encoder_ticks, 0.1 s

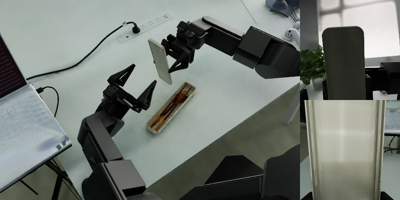R joints -36 14 17 -60 -38 82 22, 465 -24 176, -1 100 -8, 100 1 1, 57. L joints 41 -26 -41 61 16 -71 54, 455 82 226, -2 -89 45, -100 0 -6, 78. Camera 118 431 814, 37 -42 -83, -74 -67 1
1638,2203,2239,1368,1615,2986,2303,57,2511,1752,1582,2738,2233,1244,2664,78

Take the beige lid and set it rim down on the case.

1643,2208,2254,1343,1619,2973,2265,16,2506,1774,1583,2714,2222,1252,2699,80
